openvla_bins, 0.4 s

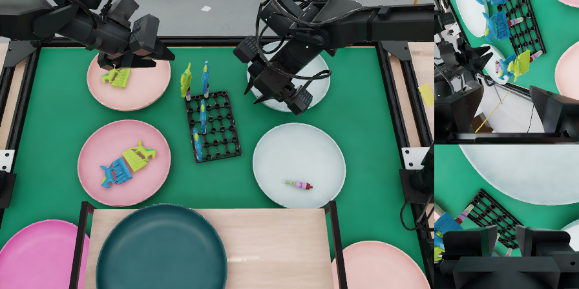R 78 -108 783, -53 47 71, 72 69 8, 24. L -112 -165 703, 76 23 61, -63 1 77, 67. Camera 749, 0 -39 -92

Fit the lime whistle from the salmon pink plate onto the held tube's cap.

137 121 131 149 133 105 78 114 125 140 96 95 102 218
